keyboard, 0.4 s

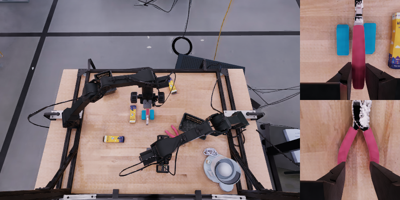R 59 990 125, 4 100 1, 4 -1 100, 27. L -21 938 393, -1 99 -17, -100 -1 1, 15. Camera 1034, -1 91 41, 100 1 0

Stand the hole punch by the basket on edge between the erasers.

R> a4 f1 w1 z40 L> f16 s2 x15
